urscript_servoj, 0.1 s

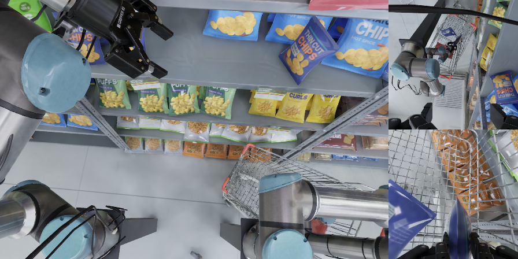R joints 0 14 104 -197 -65 19, 241 -554 -643, 42 17 -89, 86 -39 33, 32. L joints 60 -106 91 -96 -130 52, 350 27 415, -9 -69 -72, 99 -3 -10, 81. Camera 75 -41 840, 31 2 -95, 6 -100 0
servoj([-0.0064, 0.2439, 1.8184, -3.4420, -1.1417, 0.3240]) # right
rq_move(161) # right
servoj([1.0443, -1.8481, 1.5949, -1.6709, -2.2698, 0.9019]) # left
rq_move(18) # left

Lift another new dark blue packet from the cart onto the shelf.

servoj([-0.0066, 0.2167, 1.8521, -3.4506, -1.1415, 0.3237]) # right
rq_move(255) # right
